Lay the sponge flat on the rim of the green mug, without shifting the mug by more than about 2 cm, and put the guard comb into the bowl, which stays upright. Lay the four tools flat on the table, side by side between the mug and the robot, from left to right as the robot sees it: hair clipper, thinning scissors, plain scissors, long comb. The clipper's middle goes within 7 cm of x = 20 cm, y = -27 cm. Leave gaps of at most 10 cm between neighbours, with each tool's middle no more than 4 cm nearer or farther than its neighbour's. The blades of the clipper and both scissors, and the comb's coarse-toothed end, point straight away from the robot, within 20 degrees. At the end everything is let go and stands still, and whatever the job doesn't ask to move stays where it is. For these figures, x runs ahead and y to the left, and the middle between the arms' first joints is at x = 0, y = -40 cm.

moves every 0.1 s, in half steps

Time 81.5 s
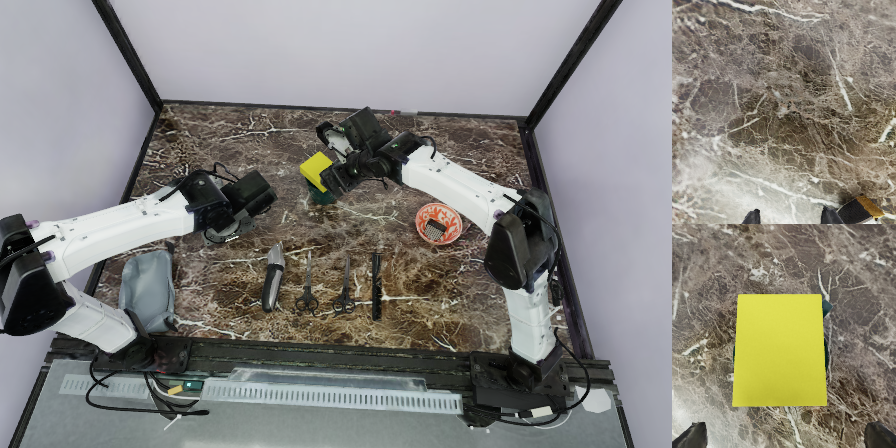C561 R506680381461581543574499568088 L443683351480588544590499543032

R652458455508518506500
R617468474510516508500
R587478480510512508500
R546478494508506506500
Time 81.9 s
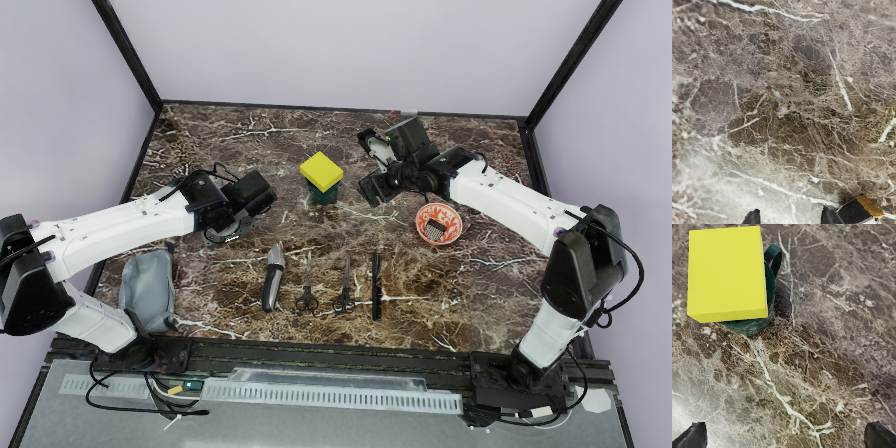C561 R524677375464580547579499562088 L443683351480588544590499543032

R524482501508504506500
R510478506506502504500
R508482506506502504500
R510482504
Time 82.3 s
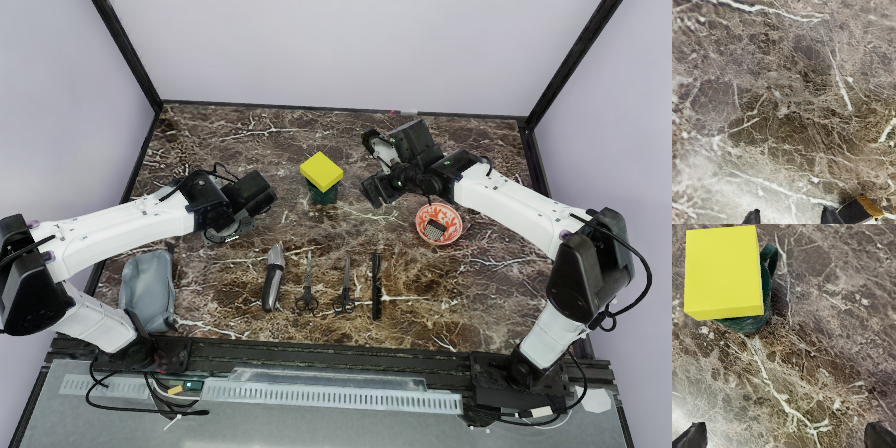C561 R525677375463579549579499561088 L443683351480588544590499543032

R510482504
R512484501
R510486502
R506492500
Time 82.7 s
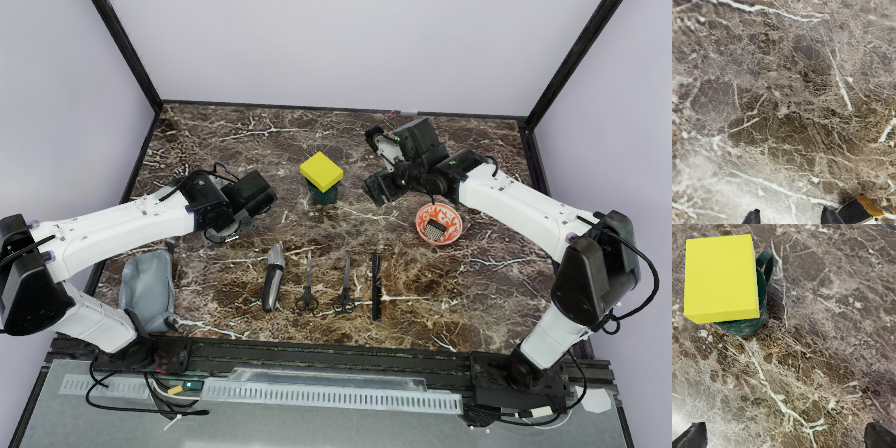C561 R526675375463578551580499560088 L443683351480588544590499543032

hold
R500506500
R500506500
R500504500
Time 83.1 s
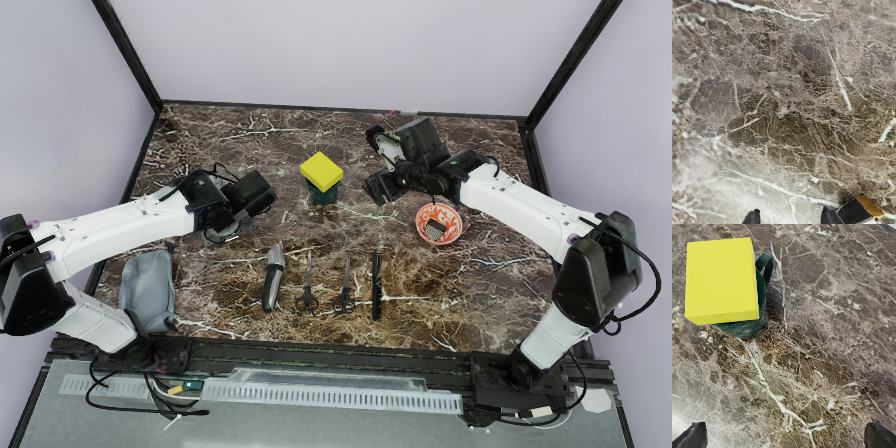C561 R526674375463578551580499560088 L443683351480588544590499543032

R498504500
R500504500
R500504500
R500504500
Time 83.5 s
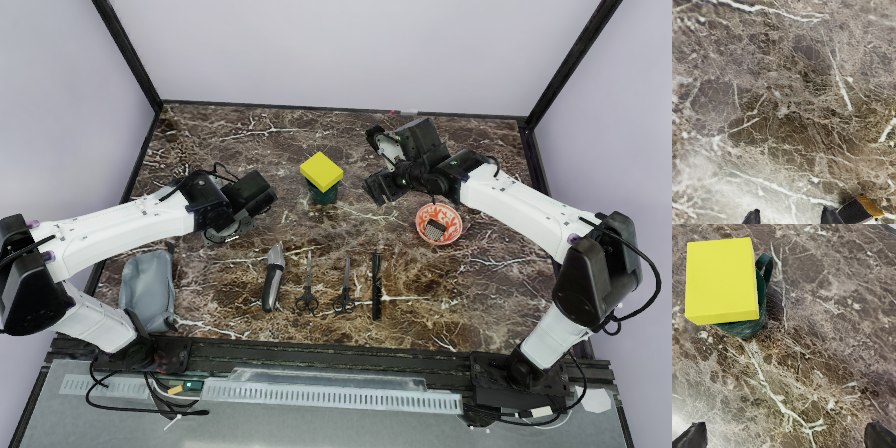C561 R526674375463578551580499560088 L443683351480588544590499543032

R500504500
hold
hold
hold
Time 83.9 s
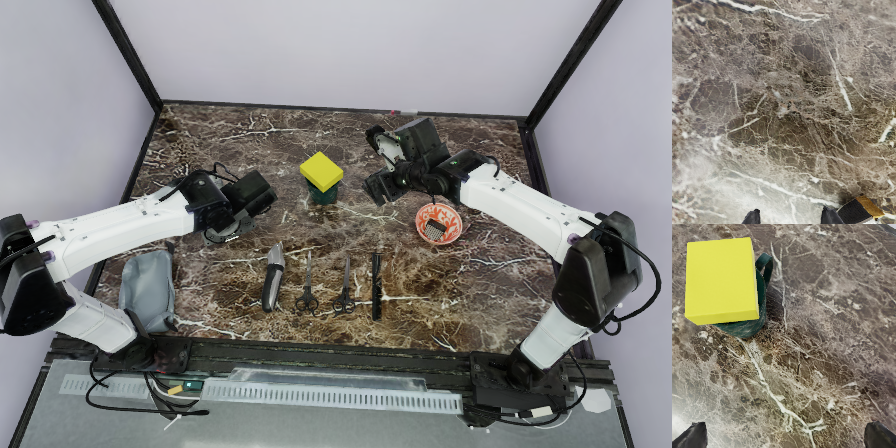C561 R526674375463578551580499560088 L443683351480588544590499543032

hold
hold
hold
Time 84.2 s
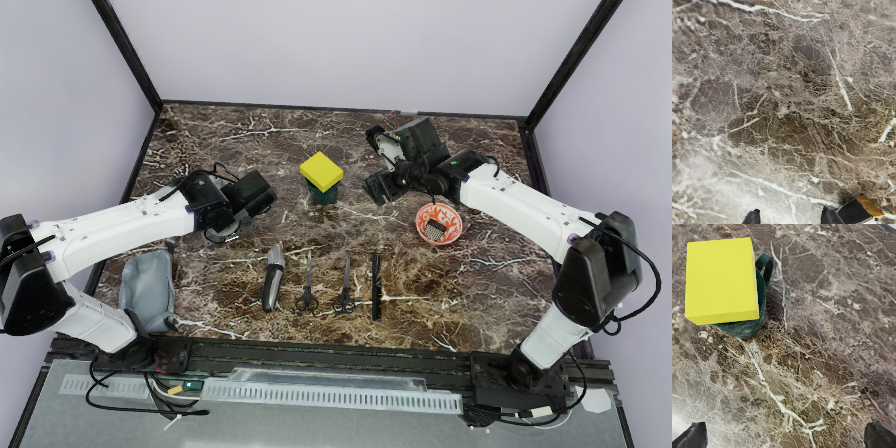C561 R526674375463578551580499560088 L443683351480588544590499543032

hold
hold
hold
hold
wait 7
done
